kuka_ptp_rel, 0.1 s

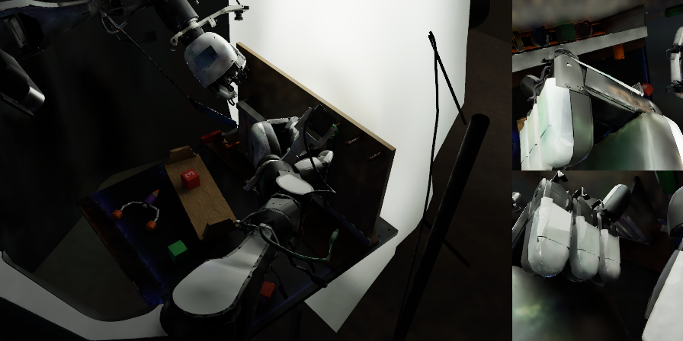R joints -17 -60 72 -78 28 -86, 577 -128 209, 78 -7 -62, -7 -100 2, 35, tips 37 101 65, 38 40 72, 24 73 2, 39 70 -12, 51 69 -27. L joints -9 -80 112 140 -76 5, 591 172 206, 40 29 -87, -6 -94 -34, 57, tips 8 -117 89, 9 -35 90, 14 -77 23, 30 -77 13, 48 -76 3. Camera 55 -595 775, 47 58 -67, 77 -63 0

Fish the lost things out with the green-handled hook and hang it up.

R: PTP_REL {A1 0.27, A2 -0.25, A3 0.75, A4 -0.50, A5 0.51, A6 0.71}
R: GRIP(40.5)
L: GRIP(61.8)
